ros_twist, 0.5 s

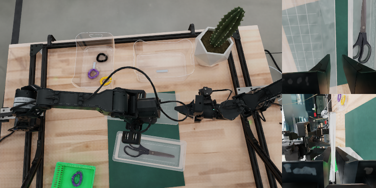R -21 -130 158, 20 96 -21, -5 -20 -98, 7. L -48 16 144, -6 -23 -97, -98 21 1, 17. Camera -197 16 966, 29 -2 -96, -9 -100 -1

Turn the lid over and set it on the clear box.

right_twist: {linear: {x: -0.016, y: -0.003, z: 0.011}, angular: {x: -0.17, y: -0.96, z: 0.17}}
right_gripper: {position: 0.000}
left_twist: {linear: {x: -0.062, y: 0.118, z: 0.099}, angular: {x: -0.39, y: 0.09, z: -0.02}}
left_gripper: {position: 0.049}
